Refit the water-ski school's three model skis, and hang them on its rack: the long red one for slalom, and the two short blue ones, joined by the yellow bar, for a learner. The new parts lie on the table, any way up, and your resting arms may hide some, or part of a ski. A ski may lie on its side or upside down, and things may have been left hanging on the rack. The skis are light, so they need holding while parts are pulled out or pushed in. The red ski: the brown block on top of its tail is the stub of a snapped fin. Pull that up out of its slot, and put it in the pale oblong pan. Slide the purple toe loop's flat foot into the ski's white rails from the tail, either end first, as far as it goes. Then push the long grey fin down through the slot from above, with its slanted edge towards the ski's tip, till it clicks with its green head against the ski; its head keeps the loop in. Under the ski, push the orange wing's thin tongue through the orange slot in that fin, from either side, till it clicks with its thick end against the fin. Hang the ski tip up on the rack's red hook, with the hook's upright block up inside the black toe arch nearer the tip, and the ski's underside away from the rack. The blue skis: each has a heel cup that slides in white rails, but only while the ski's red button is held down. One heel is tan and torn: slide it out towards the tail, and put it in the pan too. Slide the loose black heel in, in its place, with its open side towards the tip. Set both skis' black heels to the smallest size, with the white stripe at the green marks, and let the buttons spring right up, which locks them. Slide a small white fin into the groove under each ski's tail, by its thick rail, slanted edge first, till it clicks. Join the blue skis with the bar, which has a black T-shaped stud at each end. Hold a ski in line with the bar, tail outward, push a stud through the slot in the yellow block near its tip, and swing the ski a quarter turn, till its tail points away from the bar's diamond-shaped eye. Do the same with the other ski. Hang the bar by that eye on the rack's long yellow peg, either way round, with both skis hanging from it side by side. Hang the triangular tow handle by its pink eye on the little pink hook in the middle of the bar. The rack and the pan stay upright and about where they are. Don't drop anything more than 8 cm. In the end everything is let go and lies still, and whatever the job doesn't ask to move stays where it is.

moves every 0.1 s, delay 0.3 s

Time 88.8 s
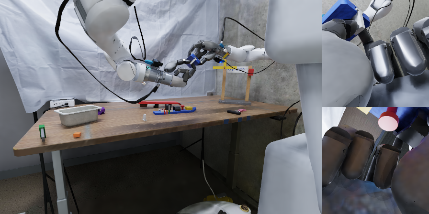C511 R537483470428569495569572494041e665472449 L531489437572433516569571484003e467463347

R500499497 L500500503e497496505
R499499496
R499498496
R499498496
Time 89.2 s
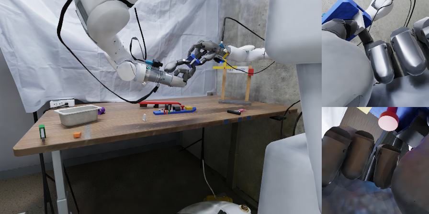C511 R537484470428569496569572493041e665472449 L531489439572433517569570484003e467463349

R500499496
R500499496
R500499496
R500499496
R500499496
R500499496
R500499496
R500499496
R500499496
R500499496
R500499496 L500499499500500500523
R500499496 L500499497500500500523
R499499496 L500499498500500500516
R499500503
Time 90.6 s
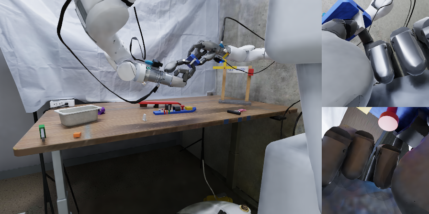C511 R537484470428569496569572493041e665472449 L531489439572433517569570484005e466462349

R500500503 L489510496500500500507
R500500502 L479520494500500500507
R500500502 L480520496
R498492510507505498490 L491509499
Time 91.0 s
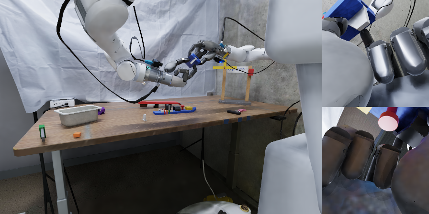C511 R537483469428569494569572494041e665472449 L530489438573433516569571484023e466462349

R496483518512510496490 L498501500
R499480523512514495490 Le497495503
R503487524510516495490 Le497494503
R506501524506517494490
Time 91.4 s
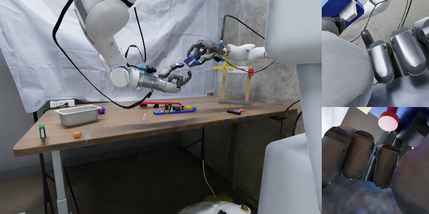C511 R536482472430571502571570494041e667471449 L525495437573433517569571484028e466462349

R508509522502518494490
R509521514497518493490
R508529507494517494490
R506536496491515494490
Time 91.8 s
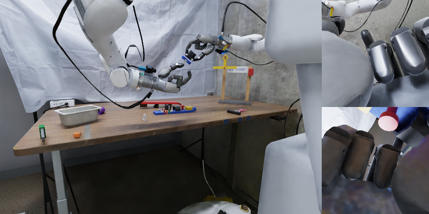C511 R537478483439575526574566485041e674469445 L524495437573433517569571484028e466461350

R504538491489514494490
R502526489492508496490
R500524486493507497490
R499528485492509496490
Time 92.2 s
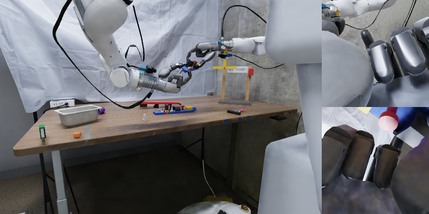C511 R540490486453582532573557462041e679472437 L525495437572433517569571484028e466461350

R499530482491508496490
R497529479491507496490
R497530478491507495490
R496531475490507496490
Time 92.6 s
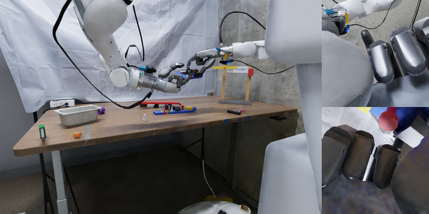C511 R541500482462588528570548447041e679477431 L524495437573433517569571484028e466461350

R495529474490507496490
R495529473490507496490
R494528471490506496490
R495519480494504497490
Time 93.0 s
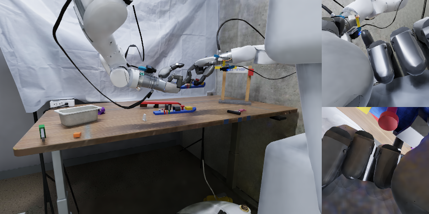C511 R540512475471593521567536434041e676483425 L524495437573433517569571484028e466461350

R495518480494503497490
R495521477493505496490 Le498496503
R494527471491506496490 Le498496503
R494518478493503498490
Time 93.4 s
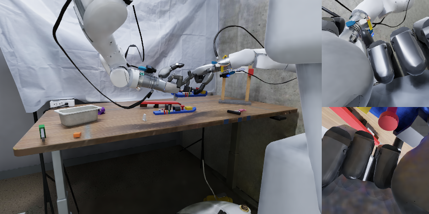C511 R539522467477597513563524426041e672489419 L524495437573433517569571484028e466461350

R494518479494503497490
R495522479493505496490
R493524473492504496490
R495519479494503497490
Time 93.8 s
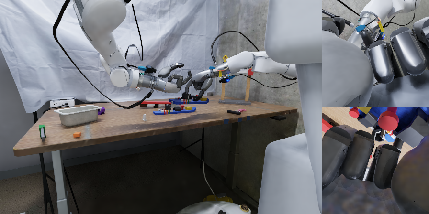C511 R537530459483598505558514420041e667494413 L524495437572433516569571484028e465460350

R496517486496502498490
R498516491498502499490
R499516493498501499490
R499513494
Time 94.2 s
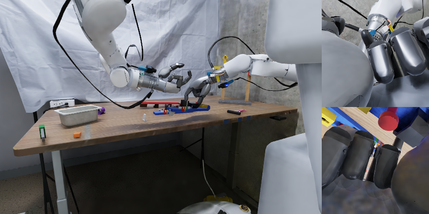C511 R535538451488599497554504416041e663497409 L525495437572433517569571484028e465460350

R499511496499501499490
R499508496
R499507497
R500507499
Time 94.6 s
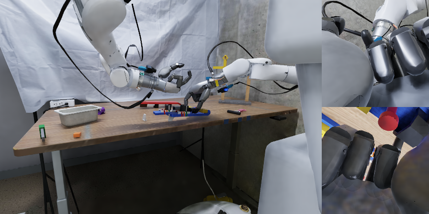C511 R535544450489599495553502415041e662498407 L524495437572433517569571484028e465460350

R500508500
R500508499
R500506498
R500503498
